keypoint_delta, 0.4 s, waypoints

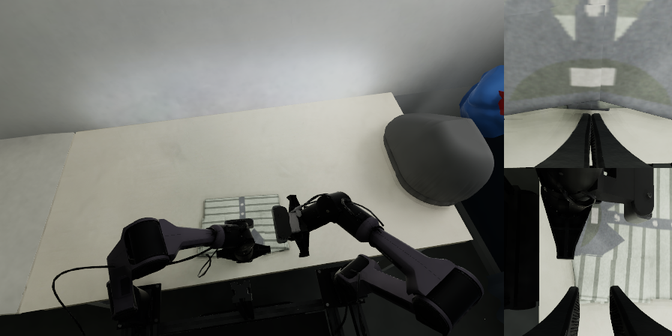R 76 793 261, -46 89 3, -14 -11 98, 22. L -40 947 225, 0 100 -1, 100 0 8, 0. Camera 968, -1 86 51, 100 2 0

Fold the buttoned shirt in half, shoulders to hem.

R501498498497499508499499499 L500501515494500499494499499
